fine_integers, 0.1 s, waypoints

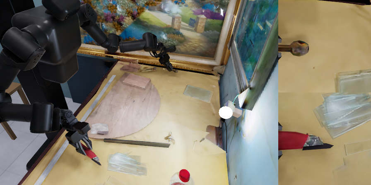R 259 -332 57, 43 -15 -89, -33 -94 0, 31. L 541 516 65, 60 -2 -80, -15 -99 -9, 15. Camera 638 -755 834, -21 75 -63, 96 28 1
25920,-33244,5728,29350,-4978,7163,3095,54148,51609,6484,-29383,2627,-9742,1504

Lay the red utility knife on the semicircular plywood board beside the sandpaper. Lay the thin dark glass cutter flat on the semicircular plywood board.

26343,-31896,6505,29361,-5172,7328,0,53844,50220,7238,-29350,2273,-9740,0
